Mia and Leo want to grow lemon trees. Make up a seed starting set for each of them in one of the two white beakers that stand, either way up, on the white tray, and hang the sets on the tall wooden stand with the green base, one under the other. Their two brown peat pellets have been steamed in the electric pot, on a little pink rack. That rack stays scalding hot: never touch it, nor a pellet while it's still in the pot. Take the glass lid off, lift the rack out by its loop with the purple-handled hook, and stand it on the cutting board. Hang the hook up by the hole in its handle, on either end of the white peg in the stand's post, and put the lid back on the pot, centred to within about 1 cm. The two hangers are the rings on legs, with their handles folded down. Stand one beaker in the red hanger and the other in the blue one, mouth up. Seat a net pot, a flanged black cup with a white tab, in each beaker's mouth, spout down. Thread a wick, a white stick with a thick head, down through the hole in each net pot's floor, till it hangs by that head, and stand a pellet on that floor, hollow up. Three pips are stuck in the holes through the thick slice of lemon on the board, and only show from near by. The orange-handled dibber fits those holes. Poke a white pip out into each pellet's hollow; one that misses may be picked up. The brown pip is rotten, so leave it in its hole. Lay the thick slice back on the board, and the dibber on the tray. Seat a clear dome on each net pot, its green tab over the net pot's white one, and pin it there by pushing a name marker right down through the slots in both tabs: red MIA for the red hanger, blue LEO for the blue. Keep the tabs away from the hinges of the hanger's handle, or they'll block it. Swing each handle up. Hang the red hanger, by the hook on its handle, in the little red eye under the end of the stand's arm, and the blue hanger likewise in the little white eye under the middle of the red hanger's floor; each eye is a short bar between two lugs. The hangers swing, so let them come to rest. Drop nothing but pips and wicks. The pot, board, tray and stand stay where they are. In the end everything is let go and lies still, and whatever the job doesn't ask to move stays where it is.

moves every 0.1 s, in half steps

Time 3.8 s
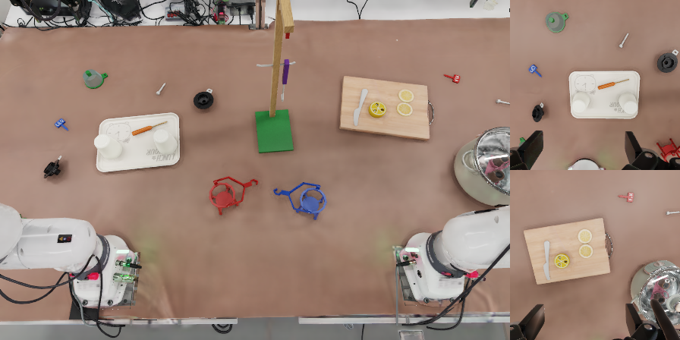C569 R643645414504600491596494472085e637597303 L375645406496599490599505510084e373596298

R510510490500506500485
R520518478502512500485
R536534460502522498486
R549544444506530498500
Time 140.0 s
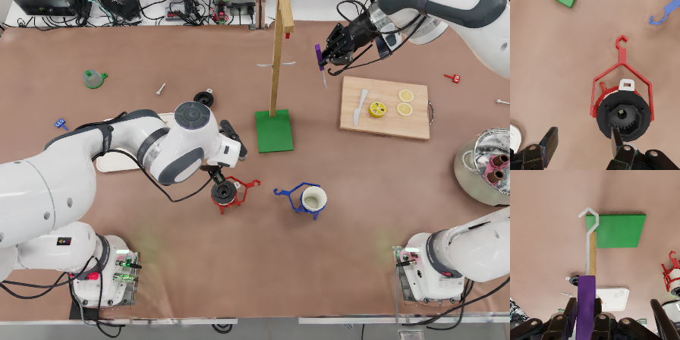C569 R545685411434575495509501400021e624599306 L463721335498600504553505416058e389595262

R574484465498486502490 L507528564492488494500
R590498457498484502490 L507532574494486492500
R572502463498488500490 L513528554492490492500
R572500461498488500490 L515530556492490490500
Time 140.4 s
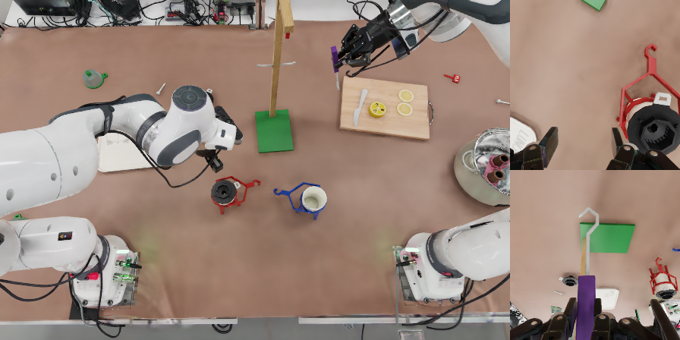C569 R556684408433574491515501401021e628597303 L460723346497600504559505420058e390595272

R574498457498486502490 L515530560494490492500
R586496451498484502490 L511530572494488492500
R576496459498486500490 L517528556494490490500
R580496459498486500490 L519530558492488488500
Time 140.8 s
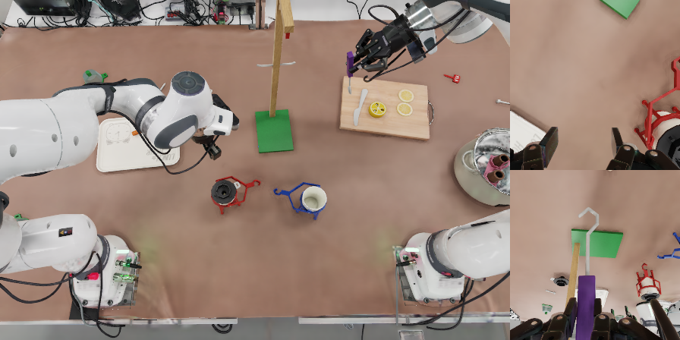C569 R567685403432572487521502402021e631596300 L457725356496600504564506423058e388595283

R580496455498484500490 L517530564492488488500
R588498453496482502490 L511532574494486490500
R574498459496486500490 L515530560492490490500
R578496461496486500490 L515532560492488488500
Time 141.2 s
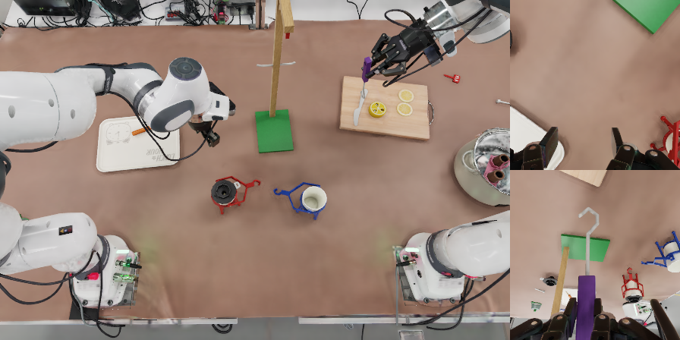C569 R578685399431570481527501404021e634595299 L454726368496600504569506428058e385596295

R582496457498486500490 L515534562492488490500
R590496453498484502490 L511534572492486490500
R574496459498486500490 L515532556492490492500
R578496459498486500490 L513534558492490492500
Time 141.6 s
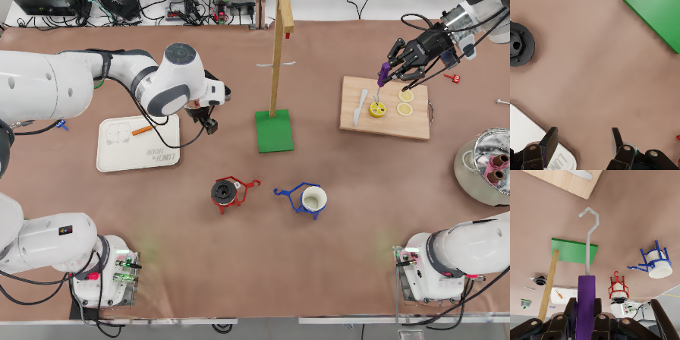C569 R589685394431569477533502406021e636595298 L452728379498600504575504434058e381599305

R580496457496484500490 L513536558492490494500
R588496453496484502490 L511536568492488494500
R574496463496486500490 L516534552492490496500
R578496463496486500490 L515536556492490496500
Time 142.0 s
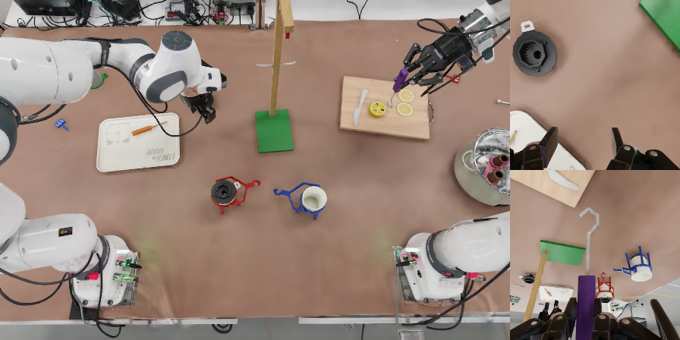C569 R600685389431567472539502408021e638595297 L449730390498600504579504439058e380603313

R582496461496486500490 L513538560492488496500
R590496457496484500490 L511540570494488496500
R576494467496486500490 L513538558494490496500
R580494469496486500490 L513540560494490496500
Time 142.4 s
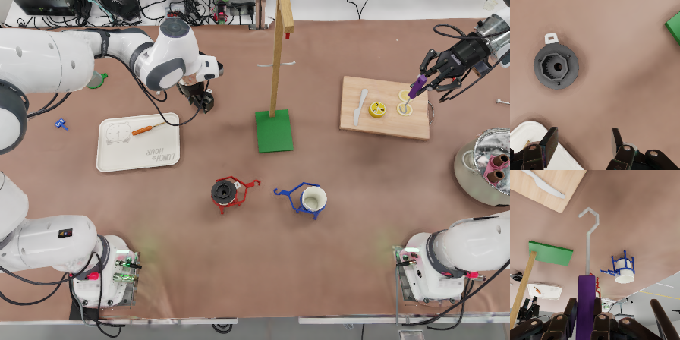C569 R611685384431565468545503411021e640595297 L446731401498600503583503445058e379607321

R584496467496484500490 L513542562494490496500
R594496465494482500490 L511542570494488496500
R580498475494486498490 L515540556494490496500
R584500477494486498490 L516542552494492496500
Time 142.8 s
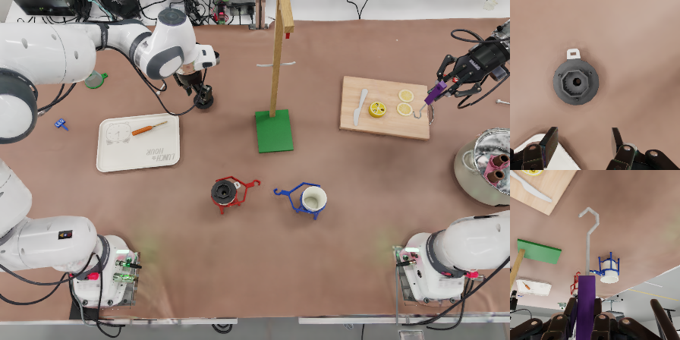C569 R622684378432564464550504413021e642595297 L443733411499600503587503450058e378611327

R588502477492484498490 L518542548494492496500
R598504473492480498490 L516542550494492496500
R584504481492484498490 L520538540494494498500
R586504481492484498490 L520538534496496498500
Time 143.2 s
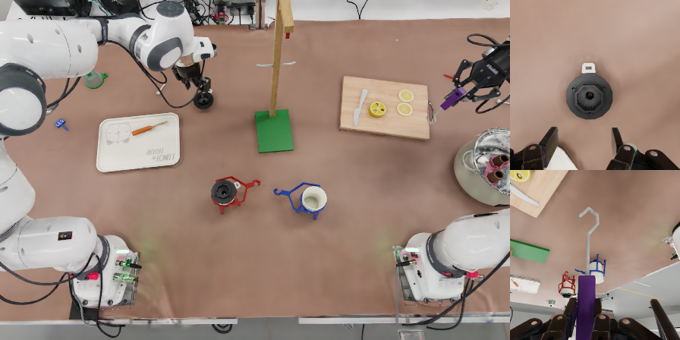C569 R633684373433562459555504417021e643596299 L441735419499600502589502455058e378615331

R590504477490482498490 L522538528
R600502473490480498490 L522538524496498498500
R586502481490484498490 L522536518
R588500481490486498490 L524534508
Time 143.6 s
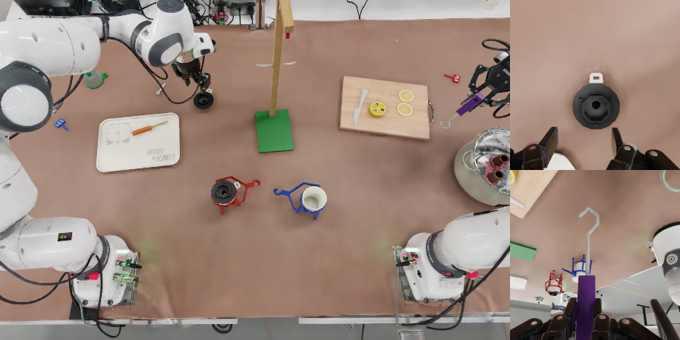C569 R644684369435561454561505421021e644597303 L441736423499600502590502457058e379618334

R594500477490484498490 L524532502
R602500471490482498490 L526530496
R588500477490484498490 L524530494
R590500477488484498490 L524530494
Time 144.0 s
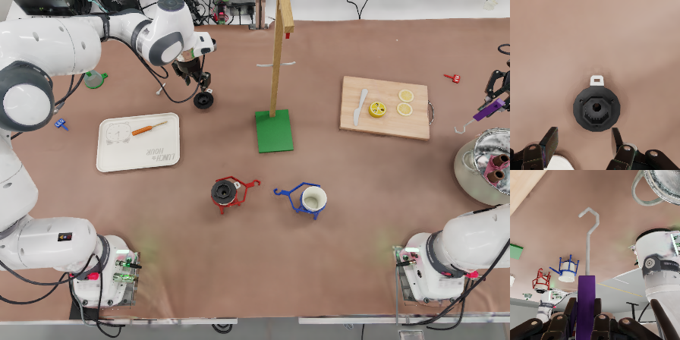C569 R654684365437560450565505424021e646598306 L441736424499600502590502457058e379619334

R594498475488484498490 L524530492
R602498471488482498490 L522528494
R586498477488484498490 L516520498
R590496477488484498490 L508510502
